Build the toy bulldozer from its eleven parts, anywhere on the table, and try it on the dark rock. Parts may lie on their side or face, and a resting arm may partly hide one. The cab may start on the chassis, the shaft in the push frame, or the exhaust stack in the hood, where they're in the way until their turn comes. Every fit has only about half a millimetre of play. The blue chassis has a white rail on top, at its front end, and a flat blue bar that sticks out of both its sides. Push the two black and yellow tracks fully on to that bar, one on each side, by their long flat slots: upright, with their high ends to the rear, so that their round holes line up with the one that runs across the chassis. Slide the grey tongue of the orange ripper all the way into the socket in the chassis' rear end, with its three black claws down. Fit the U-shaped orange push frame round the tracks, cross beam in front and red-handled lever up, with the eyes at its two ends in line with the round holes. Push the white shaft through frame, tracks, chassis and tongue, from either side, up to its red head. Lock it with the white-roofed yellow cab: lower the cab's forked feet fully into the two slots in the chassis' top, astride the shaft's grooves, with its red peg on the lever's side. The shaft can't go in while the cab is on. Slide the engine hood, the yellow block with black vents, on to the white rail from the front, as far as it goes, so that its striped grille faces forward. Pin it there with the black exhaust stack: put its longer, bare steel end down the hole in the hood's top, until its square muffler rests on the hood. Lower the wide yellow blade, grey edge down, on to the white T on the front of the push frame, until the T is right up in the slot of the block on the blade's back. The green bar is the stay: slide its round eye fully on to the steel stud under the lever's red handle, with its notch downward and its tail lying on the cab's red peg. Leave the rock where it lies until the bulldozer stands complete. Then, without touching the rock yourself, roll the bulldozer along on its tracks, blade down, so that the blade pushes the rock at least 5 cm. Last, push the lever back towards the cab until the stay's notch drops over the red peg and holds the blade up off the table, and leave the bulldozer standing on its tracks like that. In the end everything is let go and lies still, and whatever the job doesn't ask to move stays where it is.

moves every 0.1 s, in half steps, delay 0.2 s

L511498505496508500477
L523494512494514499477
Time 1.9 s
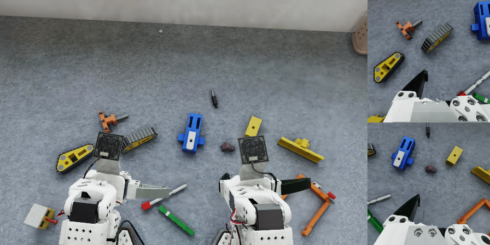C566 R527626280499588548600497508114 L474630283506586551599503484114

L532494507488524501460
L538496499486530502466
L539496493485532504460
L538496490487532504460
L535498484484530505464
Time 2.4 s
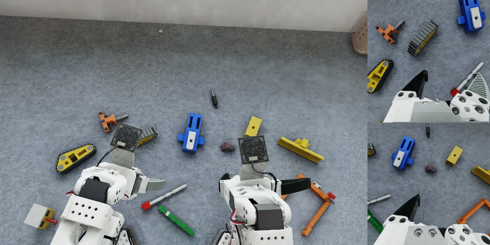C566 R527626280499588548600497508114 L481630282512593535593502464058

L532498480483530507479
L521498490498552513491
L509498500512574517500
L512500490502560514500
L520500479490536511500
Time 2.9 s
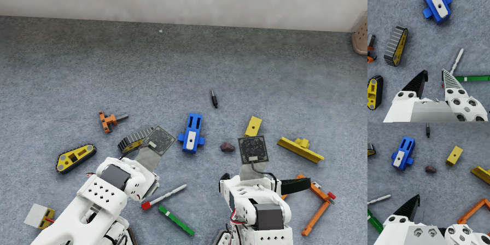C566 R527626280499588548600497508114 L486630279513597522569508428022

L513504466485528512500
L502508465485524512500
L499508475488516510500
L493508479491510509500
L489506481492506507500
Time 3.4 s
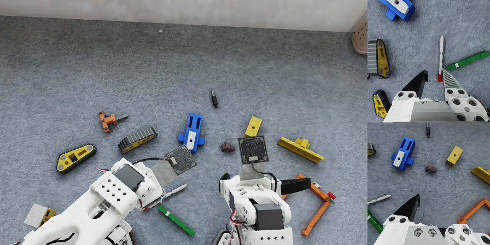C566 R527626280499588548600497508114 L488631272507599509549504413022

L490506484493504505500
L493504487496504504500
L492504489496504504500
L492504489496504503500
L494504490496504503500
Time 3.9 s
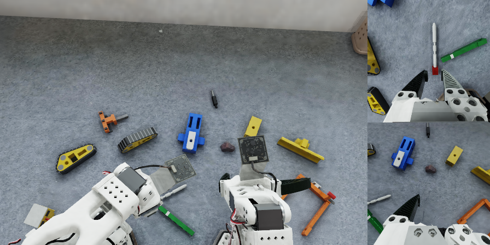C566 R527626280499588548600497508114 L485633268501600500547500412022

L499506497
L502508501
L504504502
hold
hold
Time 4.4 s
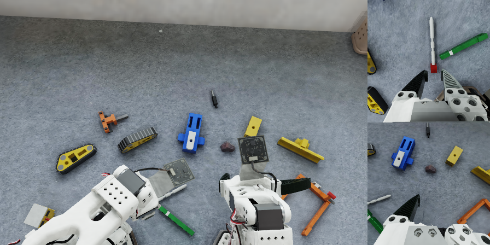C566 R527626280499588548600497508114 L484634267499600499546499411022

hold
L504510497
L504516497503500499500
L500514496
L501512498
L501514498
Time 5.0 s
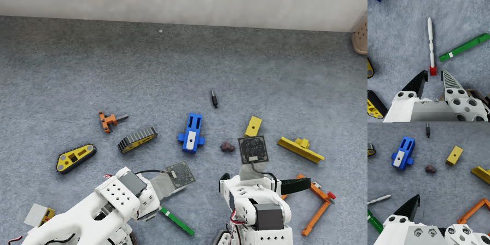C566 R527626280499588548600497508114 L485636267500600500545500411022

L499510497
L498506499
L502504501
L502504496500498500494
L500502496500498500494
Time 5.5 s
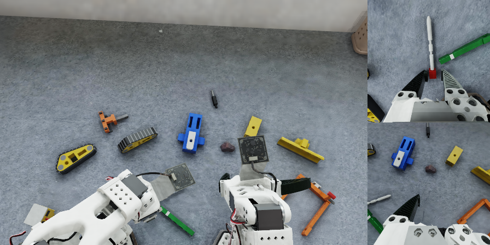C566 R527626280499588548600497508114 L485638267500600500545500411022

L500502496500498500480
L499502497500498500482
L500500500500496500490
L499500502501496498490
L500500500501498498490
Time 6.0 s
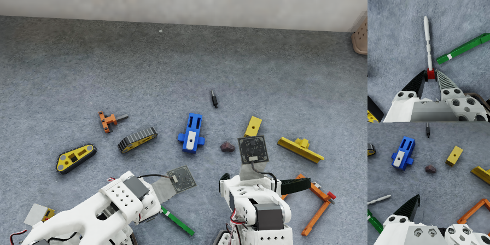C566 R527626280499588548600497508114 L485638266500600499544500410012

hold
hold
hold
hold
L500490500
L504478500501502498490
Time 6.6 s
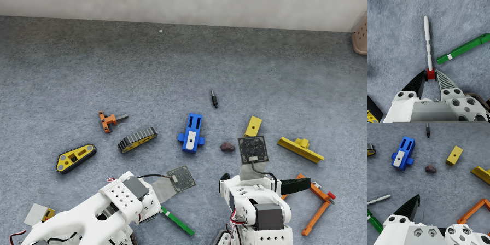C566 R527626280499588548600497508114 L485638266500600500545500411012

L512460517501494498490
L519446534503484499490
R487500518492488498464 L510456538504476497490
R474500534484476496464 L495474533503472499490
R467502539479472496460 L495488520503454499490
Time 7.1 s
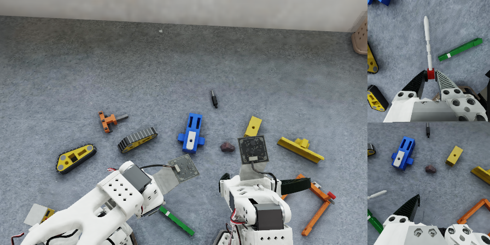C566 R527626281498589546600497509106 L486630270499600499553499415012

R466506537478476495460 L501494507503438499490
R465506534479478496460 L501496503503432499490
R463504533480478495460 L501496503503432499490
R478502520493444483474 L489494512500448500490
R494498508504410475487 L482492522501462498490
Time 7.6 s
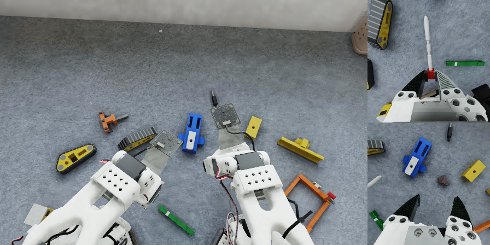C566 R519628290495596526595497530035 L485629272499600498589500455012

R498500499505400471500 L477492524503464499490
R501500498504398470500 L477492524504466497490
R502500496504398470500 L472498520503466499490
R501500498505400471500 L471502517503466499490
R504502496504402470500 L470506514503466499490
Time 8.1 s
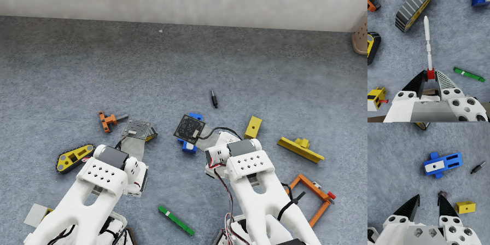C566 R517627292495596527529476593023 L479628276499600498599500486012

R504502496505402471500 L469506513505468498490
R505502498505402471500 L471530499503472499490
R505500498504402470500 L475552487500476500490
R504500500504400470500 L486540488497488501490
R504500502504400470500 L495522497
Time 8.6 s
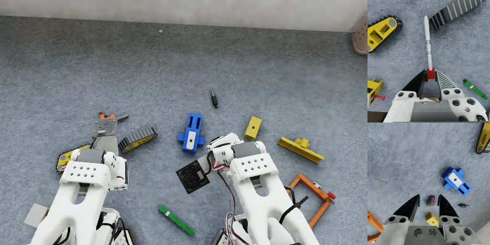C566 R517627292497596528436476573023 L472634276500600499599500515011

R483502512492436485500 L498510504
R466504523480472495500 L499508502
R457504523478480495500 L500504504
R461504520480484495500 L500502504
R470504516485488495500
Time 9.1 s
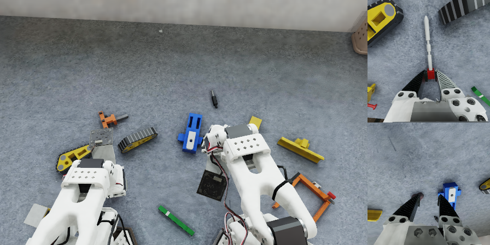C566 R512628295497598518405492531023 L471638275500600498599500516011

R474502512488490496500
R477502506490490497500
R480502504490492497500
R482502504493494496500
R484500505495494497500
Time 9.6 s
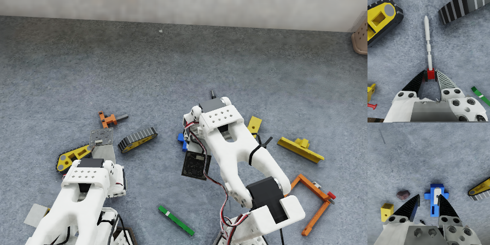C566 R506629298499600507403498523023 L471638275500600498599500516011

R485502504493494496500
R490502502495496497500
R494504499
R496508498
R497506496
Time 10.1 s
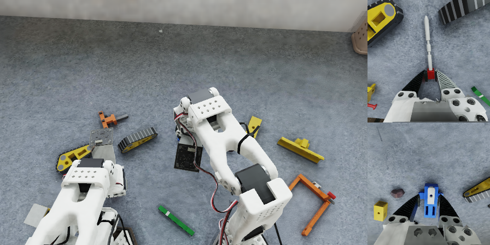C566 R504629299501600503402500520023 L471638275500600498599500516011

R499504497
hold
R499502497
R499504497
hold
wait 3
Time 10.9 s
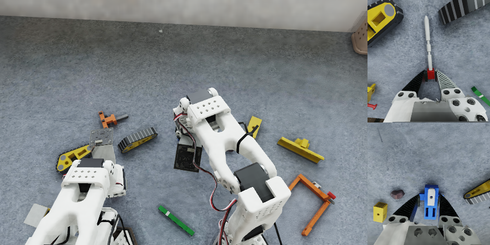C566 R504630299501600501402501520023 L471638275500600498599500516011

R497510496500496500500 L500500504502500501514
R496516496498490499500 L500496504
R498518495498492499500 L498498504
R499516497 L500500500500502500496
R501512498 L499496502
R501508498 L496494504
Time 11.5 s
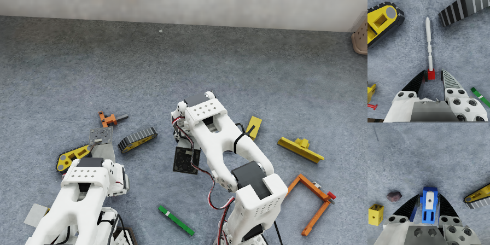C566 R503632299501600502402501518023 L471638276500600499599500516022

R497502501500500500495 L497480505
R496500500498502499495 L497468505
R497500501500502500478 L500448522507492499505
R499498502500500500480 L504434531504482500505
R500500500500500500482 L503456526506486501500
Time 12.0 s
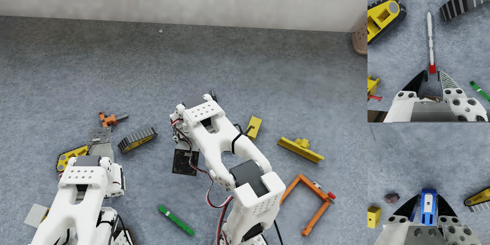C566 R502633298501600501401501517019 L471633275500600494598501518017

R499500502500500500482 L505478543507490499500
R499500502500500500482 L510486561504488500500
L510486561509490500500
L505492530504450500500
L502494510500406500500
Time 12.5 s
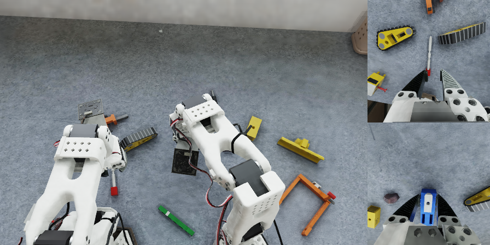C566 R502633299501600501401501517019 L471626286500600498595501532020

L503496504500394500500
L503496504502394501500
L502498501502394501500
L502496501502396501500
L502496501502396501500
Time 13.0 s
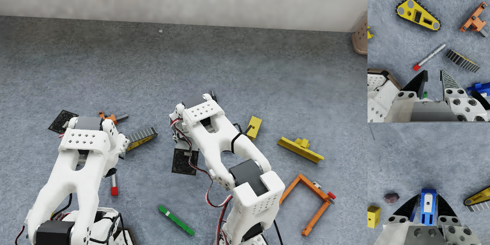C566 R502633299501600501401501517019 L472626287500600498526502597020

L504496502502394501500
L507498526504436500505
L511498546504480500505
L511496550507494499500
L506494532507496499500
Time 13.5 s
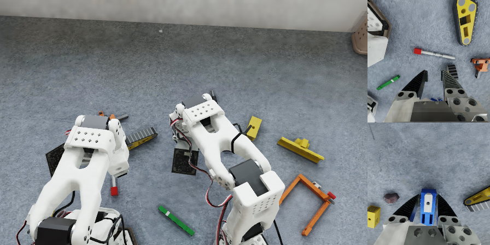C566 R502633299501600501401501517019 L472626290500600497457503590024

L507500526504496500500
L508504529504496500500
L506504528504496500500
L506502523504496500500
L506502523505496498500
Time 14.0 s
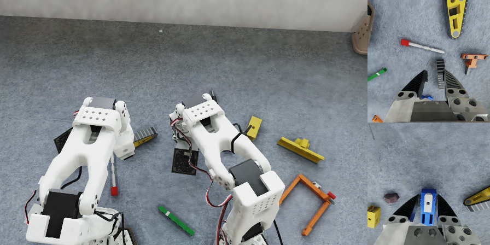C566 R502633299501600501401501517019 L473627296500600498453502588025

L505502521
L505500516503500499500
L504502509
L503506504500500500500
L504504502
